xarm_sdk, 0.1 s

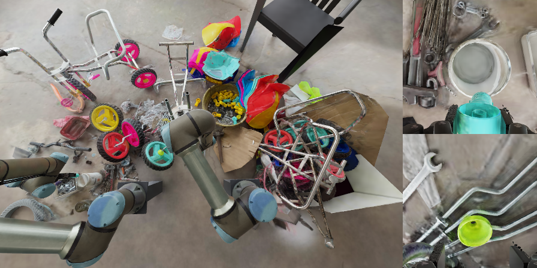R 400 129 112, 25 31 -92, -96 16 -21, 64. L 113 839 249, 0 -1 -100, -12 99 -1, 42. Camera 147 -62 1290, 23 -1 -97, -2 -100 1
right.set_servo_cartesian([400.3, 128.8, 112.1, -167.1, 20.1, -94.9])
right.set_gripper_position(623)
left.set_servo_cartesian([113.4, 839.2, 248.6, -179.6, 0.1, -173.4])
left.set_gripper_position(406)

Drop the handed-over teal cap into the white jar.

right.set_servo_cartesian([403.2, 132.2, 100.2, -167.2, 20.1, -94.9])
right.set_gripper_position(625)
left.set_servo_cartesian([106.9, 840.0, 238.6, -179.7, 0.1, -173.4])
left.set_gripper_position(13)
